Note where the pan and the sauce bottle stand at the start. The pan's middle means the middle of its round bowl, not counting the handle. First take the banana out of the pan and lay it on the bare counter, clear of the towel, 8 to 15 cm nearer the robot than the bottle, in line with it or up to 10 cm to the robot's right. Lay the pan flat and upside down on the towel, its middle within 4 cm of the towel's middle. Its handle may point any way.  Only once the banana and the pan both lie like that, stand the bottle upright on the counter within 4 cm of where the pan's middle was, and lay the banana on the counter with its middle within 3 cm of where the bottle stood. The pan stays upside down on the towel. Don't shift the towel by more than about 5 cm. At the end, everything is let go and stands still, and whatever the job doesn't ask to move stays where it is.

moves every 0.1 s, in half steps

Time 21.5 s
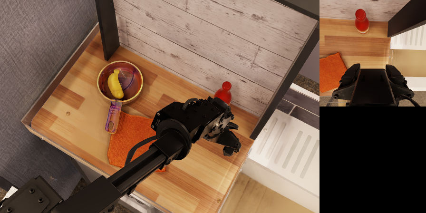C568 R526671302516598511412510547050

R473506523498484504486
R440516549495468512486
R411522572491452514493
R394528585491444516500
R386530587491442516500
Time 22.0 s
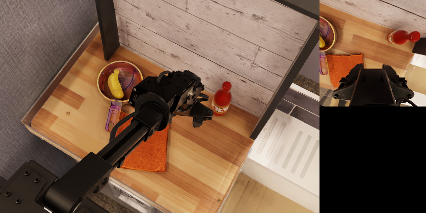C568 R514673314508599511402506520037

R386530585493444514500
R384532585495444512500
R384532581495444512500
R397528569495454512500
R412526556496462510500
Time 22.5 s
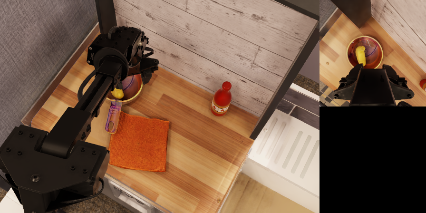C568 R490678334496600508403498476037

R445518531496478506500
R472514509496492504500
R486508501
R488506501
R490506500
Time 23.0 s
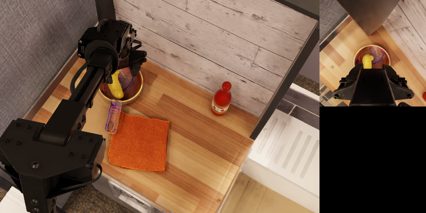C568 R484680338494600507406496467037

R490508498
R492506500
R494504500
R494502500
hold
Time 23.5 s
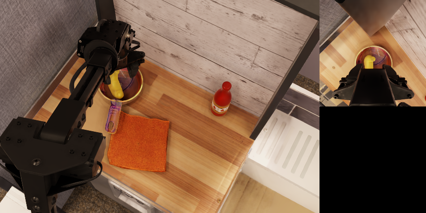C568 R483681338493600506406495467037

hold
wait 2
R496526498490500502500
R492552492480500505500
R490562490484500505500
R494554492494500500500
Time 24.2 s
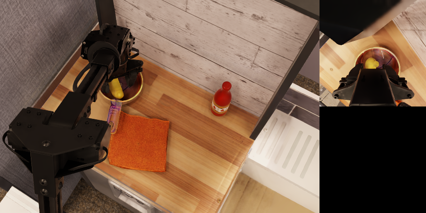C568 R482689337490599497406489467037

R498526496
R498510498
R500504498
R500504498
R502504498
R502504498
hold
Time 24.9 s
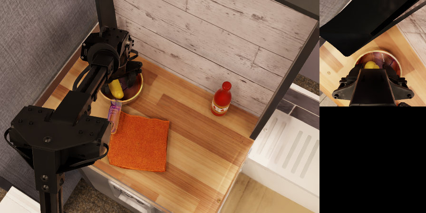C568 R482691337490599498406490466037

hold
hold
R500502498498502500463
R502500498500500500463
R502500500500500500479
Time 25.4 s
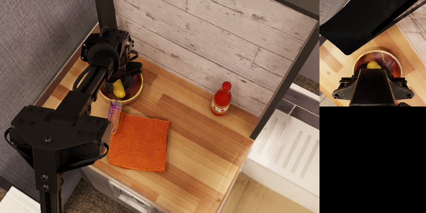C568 R482691337490599498406490466020

R500502500498500500481
R500500500500500502481
R502498500500500500481
R508472502500502498490
R516446503502504498490
R514440501
R514436503504504498490
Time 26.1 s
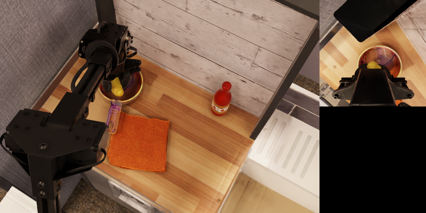C568 R481685336489599495407488466020

R514458505504504498490
R510478508504504498490
R508488504
R508488504
R508490504
R508490502
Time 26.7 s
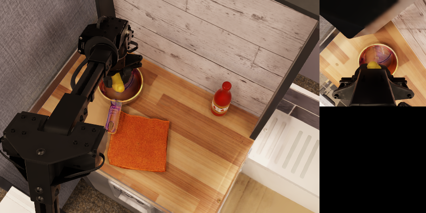C568 R482682336490599496406489467020

R508492502
R504494502
hold
hold
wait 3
R525500479502504498490
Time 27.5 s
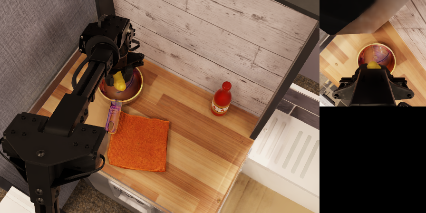C568 R483681336491600497406490468020

R548500460502508498490
R579496438504514496490
R593496428504518494490
R598500421502524492490
R599504423502526492490
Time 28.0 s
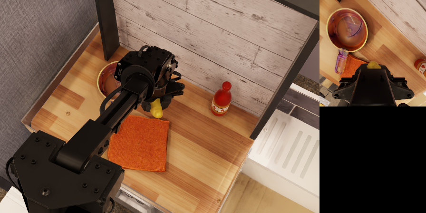C568 R501680323495600500402495482020

R596514421502524494490
R594524422500524496490
R579542430498520498490
R559556443498514498490
R528558465496506500490
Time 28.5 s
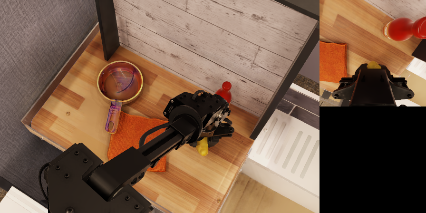C568 R523685307502600503400502501020

R505552482
R496532492
R494518494
R496512496
R496512496
R496510496
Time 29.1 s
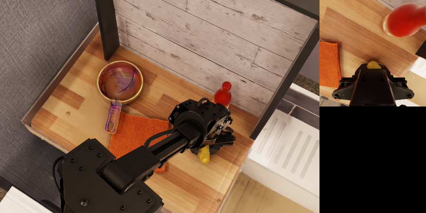C568 R524690305501600501400501503020

R496510496
R496508496
R496504498
hold
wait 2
R500500500500500500520
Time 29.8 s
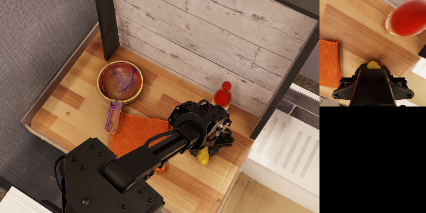C568 R523691305501600501400501501021

R500500500500502502520
R500500500500500502515
hold
hold
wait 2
R496462506512500489500
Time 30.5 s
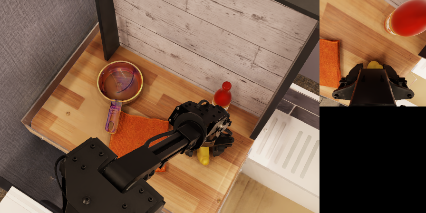C568 R523691304501600501400501501038

R488426511521500481500
R459426516541504468500
R433444519558506459500
R406468512559500469500
R405478514561496477500
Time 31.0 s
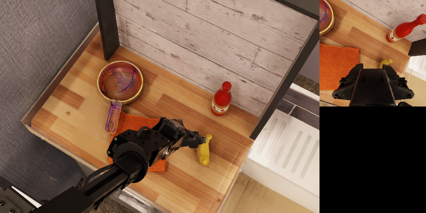C568 R513680307526590535403524509038

R406488512560494489500
R404496510558492499500
R404508510553488512500
R404518504545488520500
R408524502537486528500
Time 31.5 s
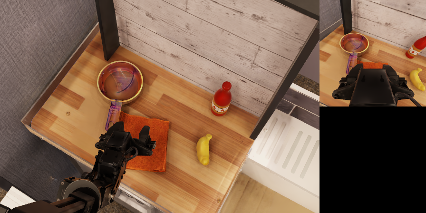C568 R490679311522555581402513518038

R410528500532484533500
R446520500515488519500
R476518495498494508500
R492502498
R492500498
